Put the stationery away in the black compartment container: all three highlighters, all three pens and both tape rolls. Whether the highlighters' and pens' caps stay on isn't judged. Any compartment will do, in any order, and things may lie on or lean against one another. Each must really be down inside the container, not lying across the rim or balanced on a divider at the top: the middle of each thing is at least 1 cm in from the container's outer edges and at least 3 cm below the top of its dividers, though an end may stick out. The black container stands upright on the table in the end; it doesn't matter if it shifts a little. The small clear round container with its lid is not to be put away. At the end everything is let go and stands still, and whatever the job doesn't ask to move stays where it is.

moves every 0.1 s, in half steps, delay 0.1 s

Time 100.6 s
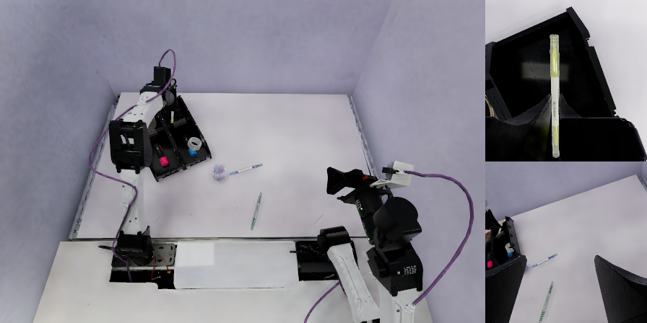C559 R570648337492507599592538505083 L427718445494575566600501508008

L501516523517496501493
L501490523516496499493
L498474523514496500493
L498462523514496500514
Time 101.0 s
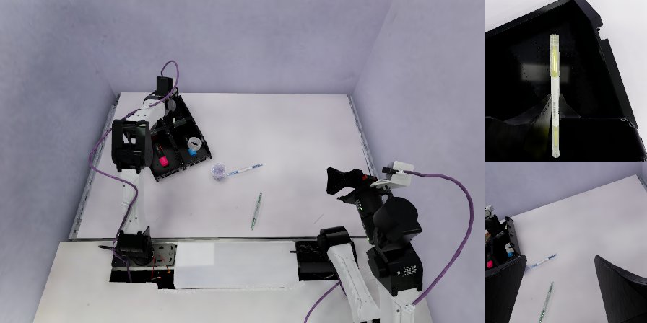C559 R570648337492507599592538505083 L427726445494574567600500509008

L498460523514496500513
L499460520514496500512
L496460519513496501500
L497464517510498501500
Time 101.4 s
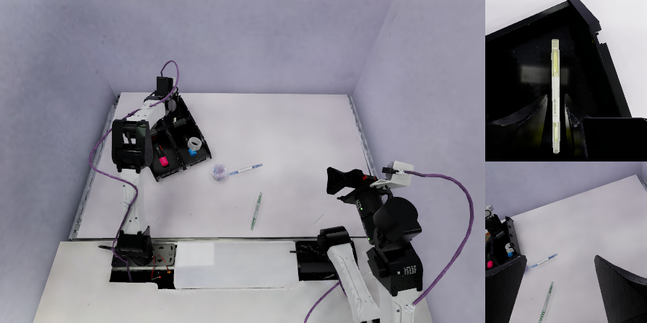C559 R570648337492507599592538505083 L427726446494573568600500509020

L498468511508498502500
L498468511507498500500
L499470510507498500500
L499470510507500500500
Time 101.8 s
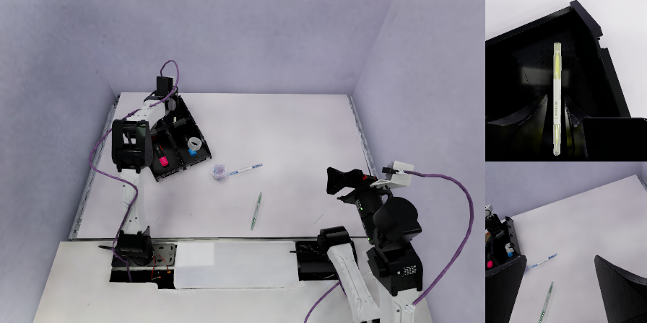C559 R570648337492507599592538505083 L426725447492572569599501510020

L501472509507500500500
L501474509506500498500
L502476506
L501478504
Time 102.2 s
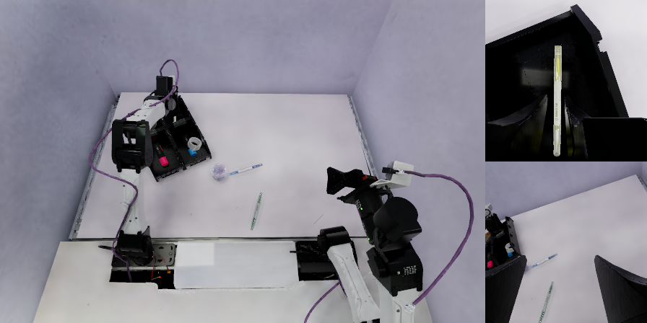C559 R570648337492507599592538505083 L426724448492571570599500511020

L503484501
L502490499
L502496499
hold
